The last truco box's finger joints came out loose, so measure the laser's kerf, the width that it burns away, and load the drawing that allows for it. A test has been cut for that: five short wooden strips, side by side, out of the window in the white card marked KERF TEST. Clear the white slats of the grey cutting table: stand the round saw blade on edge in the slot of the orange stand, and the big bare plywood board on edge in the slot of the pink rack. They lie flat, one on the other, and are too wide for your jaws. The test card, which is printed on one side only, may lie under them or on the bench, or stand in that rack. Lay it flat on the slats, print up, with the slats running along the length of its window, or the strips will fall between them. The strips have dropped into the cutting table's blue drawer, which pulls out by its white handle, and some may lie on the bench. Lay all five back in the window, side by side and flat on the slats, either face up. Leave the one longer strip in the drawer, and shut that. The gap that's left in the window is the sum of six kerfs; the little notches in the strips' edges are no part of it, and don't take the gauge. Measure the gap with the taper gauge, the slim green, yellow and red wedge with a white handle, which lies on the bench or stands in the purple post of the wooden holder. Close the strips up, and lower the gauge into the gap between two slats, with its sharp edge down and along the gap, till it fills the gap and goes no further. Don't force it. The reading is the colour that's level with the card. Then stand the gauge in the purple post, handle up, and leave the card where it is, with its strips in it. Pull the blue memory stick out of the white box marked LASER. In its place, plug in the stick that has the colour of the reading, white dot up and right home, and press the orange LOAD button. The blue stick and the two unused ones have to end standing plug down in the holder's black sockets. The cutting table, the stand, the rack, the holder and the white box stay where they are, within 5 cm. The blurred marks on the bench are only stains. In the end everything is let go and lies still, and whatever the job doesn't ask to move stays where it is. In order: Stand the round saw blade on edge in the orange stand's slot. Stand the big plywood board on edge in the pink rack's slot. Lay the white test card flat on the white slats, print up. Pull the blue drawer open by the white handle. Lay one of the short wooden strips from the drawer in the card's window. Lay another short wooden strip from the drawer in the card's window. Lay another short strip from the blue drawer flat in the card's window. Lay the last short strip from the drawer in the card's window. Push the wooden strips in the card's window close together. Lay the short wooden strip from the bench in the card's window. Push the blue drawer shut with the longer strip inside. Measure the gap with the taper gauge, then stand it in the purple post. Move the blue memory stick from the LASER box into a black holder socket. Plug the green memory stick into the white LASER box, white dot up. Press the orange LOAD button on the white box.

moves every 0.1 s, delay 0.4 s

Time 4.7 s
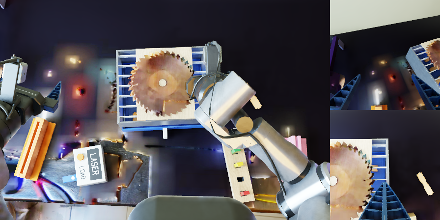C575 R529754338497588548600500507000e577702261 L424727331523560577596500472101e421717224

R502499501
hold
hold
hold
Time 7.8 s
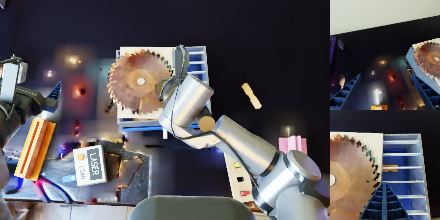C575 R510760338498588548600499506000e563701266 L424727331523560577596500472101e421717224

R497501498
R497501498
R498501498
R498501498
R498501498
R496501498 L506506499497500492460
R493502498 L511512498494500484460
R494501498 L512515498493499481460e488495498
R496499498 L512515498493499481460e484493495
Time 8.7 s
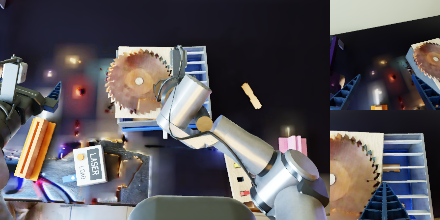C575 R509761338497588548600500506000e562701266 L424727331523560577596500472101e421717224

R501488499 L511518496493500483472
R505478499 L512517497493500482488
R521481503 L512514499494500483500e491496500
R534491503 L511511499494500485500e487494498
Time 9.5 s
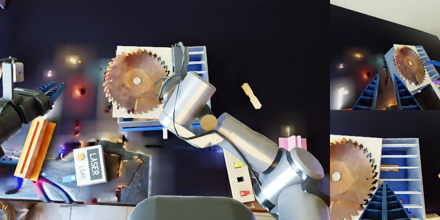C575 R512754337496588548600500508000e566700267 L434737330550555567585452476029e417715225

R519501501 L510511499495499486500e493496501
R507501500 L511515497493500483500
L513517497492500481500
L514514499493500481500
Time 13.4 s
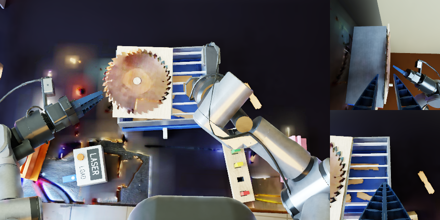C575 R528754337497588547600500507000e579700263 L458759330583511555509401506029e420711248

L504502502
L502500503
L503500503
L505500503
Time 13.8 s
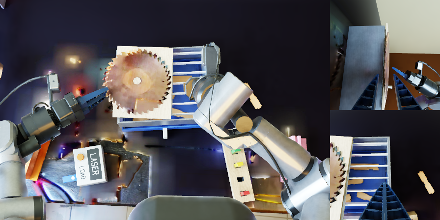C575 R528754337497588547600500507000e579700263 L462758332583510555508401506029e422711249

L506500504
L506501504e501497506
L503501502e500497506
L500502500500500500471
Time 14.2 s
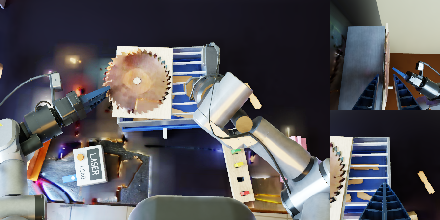C575 R528754337497588547600500507000e579700263 L463758333583511555509401506029e422711250

L499501500500500500471
L499499501500500500485
hold
hold
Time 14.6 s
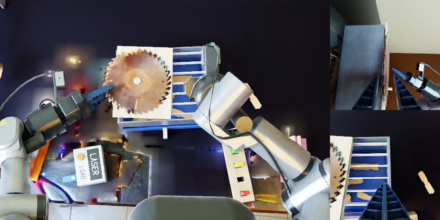C575 R528754337497588547600500507000e579700263 L465758334583510555508401506022e423710250

hold
hold
hold
hold
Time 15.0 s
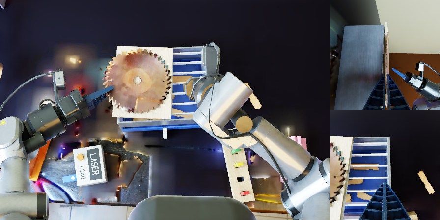C575 R528754337497588547600500507000e579700263 L465758335583510555508400506004e423710250

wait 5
L495487497500500501497
L491474494500501502497
L486467487500504509498
L486465485498507515500
L486461485499509518500
L487463485499509518500
L486464485498508517499
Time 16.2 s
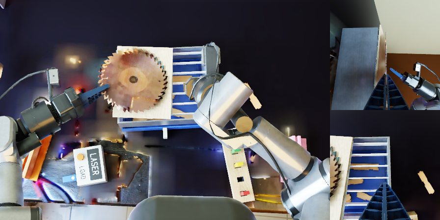C575 R528754337497588547600500507000e579700263 L462752334583514554512401508001e417711243

L486464486498508517499
L486466486498509518499
L486469485497509518499
L486472487497509517499
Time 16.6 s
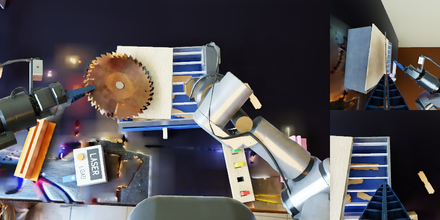C575 R528754337497588547600500507000e579700263 L454739328581537545537408510002e402703234

L485475487497509517499
L481478485499508517499
L478479482501508516499
L484485486501505511499
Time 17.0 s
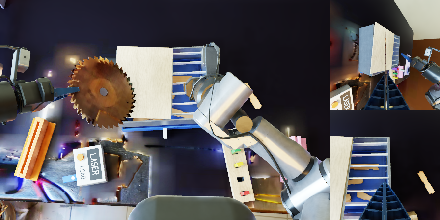C575 R528754337497588547600500507000e579700263 L447727323572560535561421509002e390688235

L482492484500505512499e489467493
L475497479500507515499e488460490
L482498485499505510499
L484500485499505510499
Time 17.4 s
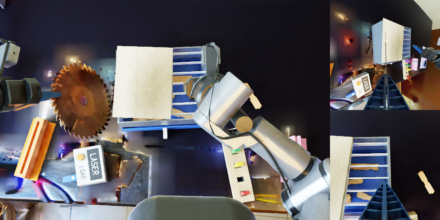C575 R528754337497588547600500507000e579700263 L438719317560575528578437503002e384674236

L478501480500507514499
L483501485500505511499e496473492
L484503485500505511499e497472490
L477506481501507515499
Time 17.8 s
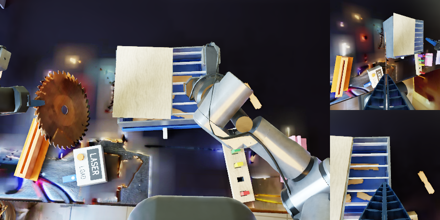C575 R528754337497588547600500507000e579700263 L429718312548584525587451498002e380662233

L484504485500505510499
L485505486501504509499
L481506484502506512499
L483506485500505511499e500492489
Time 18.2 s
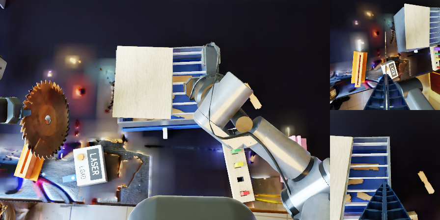C575 R528754337497588547600500507000e579700263 L421720306533592523594469490002e379653229

L487505488500504509499e500493492
L488505489501504509499
L490505489500503507499
L492504491500502505499
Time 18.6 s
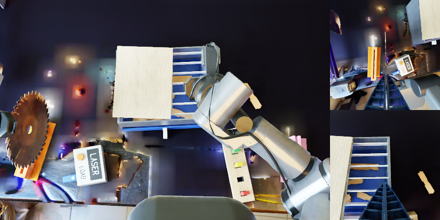C575 R528754337497588547600500507000e579700263 L413722300519595524597485483002e378650224

L493502493500502505499
L497501495500501503499e500493498
L500502498e501492499
L500504498
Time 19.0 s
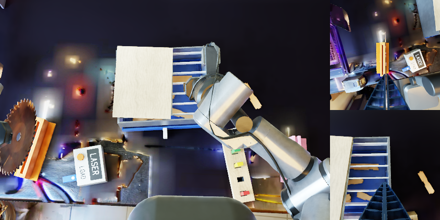C575 R528754337497588547600500507000e579700263 L407724297509597524598496479002e378649221

L500505498
L500506498
L500506498
L500504498
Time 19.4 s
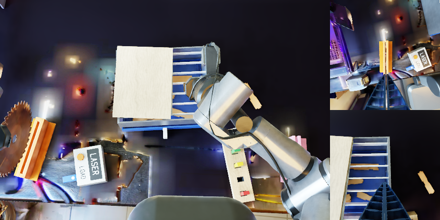C575 R528754337497588547600500507000e579700263 L406726296506597525597500478002e378647220

hold
hold
hold
hold
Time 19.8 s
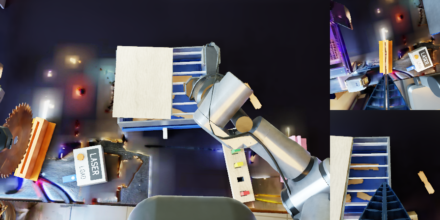C575 R528754337497588547600500507000e579700263 L406728295506597525597500477002e378648220

L500502499
L499504500
L499504500
L499504501
L500505501
L500504501
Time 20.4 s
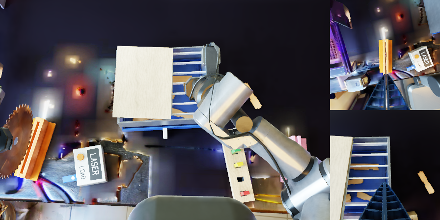C575 R528754337497588547600500507000e579700263 L406729295506597524597500477002e378648220

L500503501
L499504501
L499504501
L499504501
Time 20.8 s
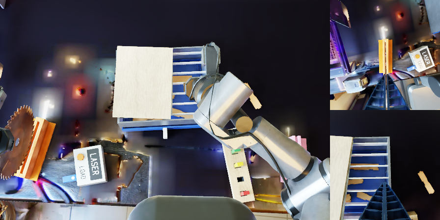C575 R528754337497588547600500507000e579700263 L406731295506597524597500477002e378648220

L500504501
L500505501
L500503501
L499503501
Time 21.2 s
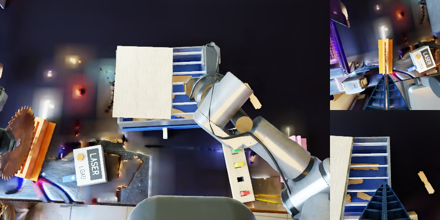C575 R528754337497588547600500507000e579700263 L406733295506597524597500477002e378648221

L499504501
L499506501
L500504501
L500503501
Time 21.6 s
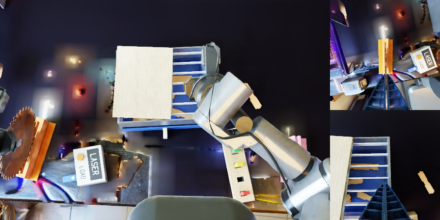C575 R528754337497588547600500507000e579700263 L406735295506597524597500477002e378648222

L500504502
L499505501
L499503501
L500503501
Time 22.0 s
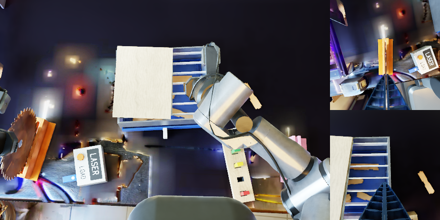C575 R528754337497588547600500507000e579700263 L406737294506597524597500477002e378648222

L500504502
L500505501
L500503501
L500503501
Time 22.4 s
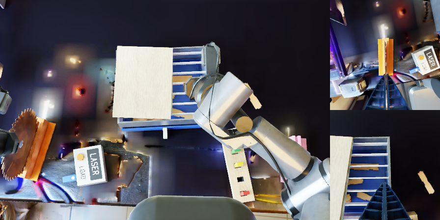C575 R528754337497588547600500507000e579700263 L405739295506597524597500477002e378648223

L500503501
L500504501
L500500500
L500500500
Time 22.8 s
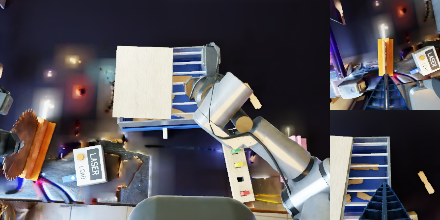C575 R528754337497588547600500507000e579700263 L405740295506597524597500477002e378649223

hold
hold
L500500500500500500525
L500500500500500500525
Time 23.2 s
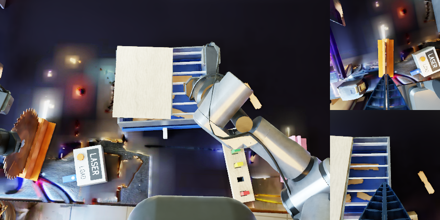C575 R528754337497588547600500507000e579700263 L406741295506597525597500477002e378649223

L499500500500500500518
hold
hold
hold
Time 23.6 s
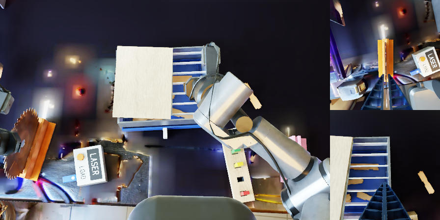C575 R528754337497588547600500507000e579700263 L406741295506597525597500477015e378649224

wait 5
Le499514495
Le500528491
Le501535490
L501499502e503536492
L501499502e504529494
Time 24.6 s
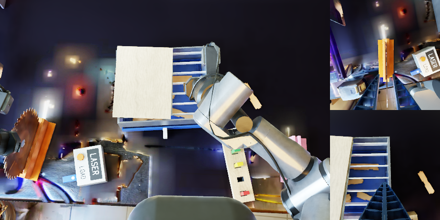C575 R528754337497588547600500507000e579700263 L405741295506597524597500477025e378651223

L502499502
L501499502
hold
hold
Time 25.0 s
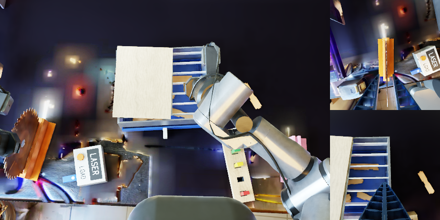C575 R528754337497588547600500507000e579700263 L405741295506597524597500477025e379662220

hold
L499486496
L498473493
L502469497501500496500e497475493
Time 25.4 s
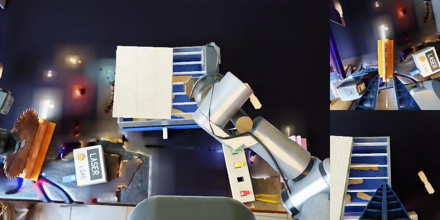C575 R528754337497588547600500507000e579700263 L406741295506597525597500477025e379665219

L506474502501499491500e498479494
L512480512502498487530
L520484521502497485530
L516490517502498490518e499494510
L516495518502498492500e499492512
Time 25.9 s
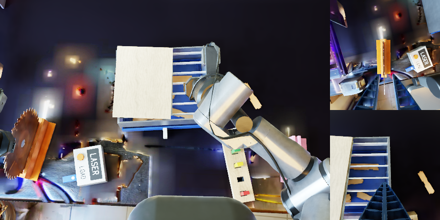C575 R528754337497588547600500507000e579700263 L407731294511596525597495477025e379660217

L522498521501497490500
L525497524501496489500
L525497525501496490500
L526498526502497491500
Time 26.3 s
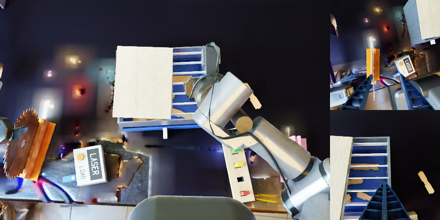C575 R528754337497588547600500507000e579700263 L413726300526592528596479480055e378658220

L528498527502497491500
L517499516501498495500
L517499516501498495500
L522500522501497493500
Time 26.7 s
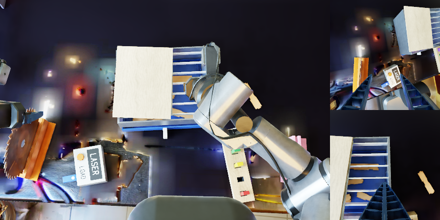C575 R528754337497588547600500507000e579700263 L423725310538587531593465485055e379660227

L527499527502497491500
L516499517502499495500
L517501516501499495500
L522502522501497493500
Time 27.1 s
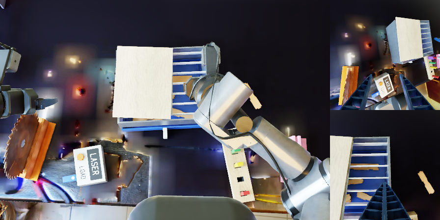C575 R528754337497588547600500507000e579700263 L432725317544583533589457488055e381665233

L528502526501497491500
L517501516501498495500
L516503515501498496500
L521506521501497495500
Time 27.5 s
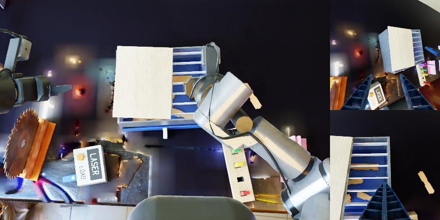C575 R528754337497588547600500507000e579700263 L440725325551578536585449490055e384672240

L527508525501497493500
L526511525502497502500
L524514524502497510500
L524509519503499511500
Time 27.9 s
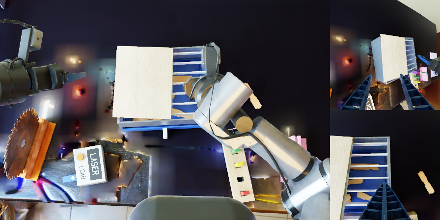C575 R528754337497588547600500507000e579700263 L448726333556573539581442493055e388677246

L523511519502499511500
L523516520502498513500
L522515519501498512500
L522516518501499512500
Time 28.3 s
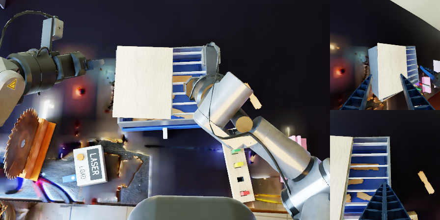C575 R528754337497588547600500507000e579700263 L457732343550575544584446496055e395682255

L521519520502498513500
L522519518501498512500
L521518518501498512500
L520518519502498512500e544510518
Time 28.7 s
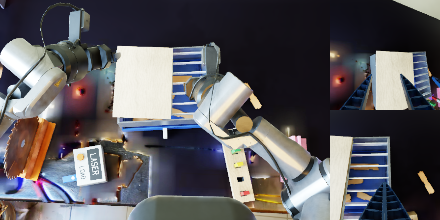C575 R528754337497588547600500507000e579700263 L466738351534581547592462498055e405683265

L520517517501498511500e544510514
L513511509500498506500
L509507509501499505500
L507509509501499506500
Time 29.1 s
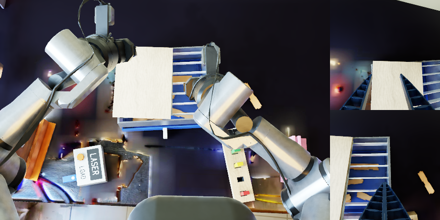C575 R528754337497588547600500507000e579700263 L473745359517585550598479501055e419685274

L511508508501499505500
L509506508501499504500e524504503
L506505507500499504500e522504501
L506505504
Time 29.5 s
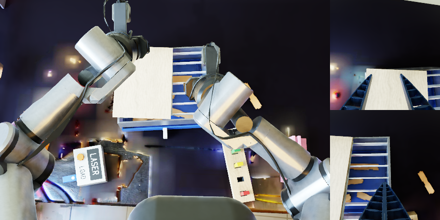C575 R528754337497588547600500507000e579700263 L478750363507585552599490504055e432688278

L504503504500499502500
L503502504501500503500
L505503504
L504503504500500502500
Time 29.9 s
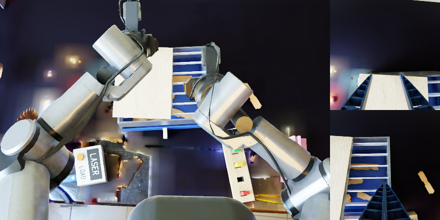C575 R528754337497588547600500507000e579700263 L482753366501585552600495505055e441688279

L503502503
L502500502
hold
hold
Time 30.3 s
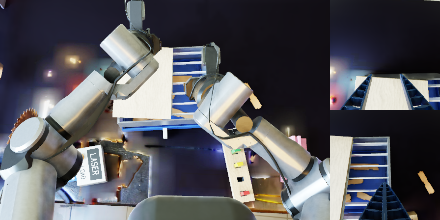C575 R528754337497588547600500507000e579700263 L483754368498585552600498506055e445688280

hold
L500503501
L500506502
L501507502
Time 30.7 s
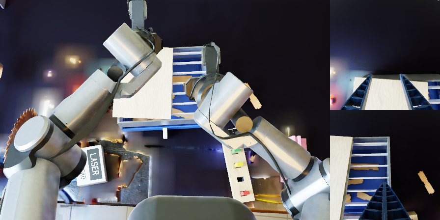C575 R528754337497588547600500507000e579700263 L484755368498585552600499506055e447687280

L501506501
L501505500
L500505499
L501504495
L501503492
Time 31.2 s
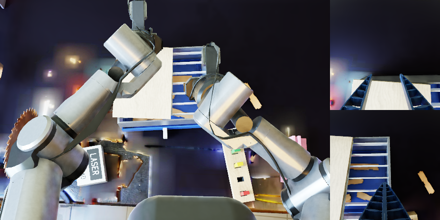C575 R528754337497588547600500507000e579700263 L484757369498585552600499505055e448687280

L500501490
L498501490
L499502493e497509494
L499502493e499509494
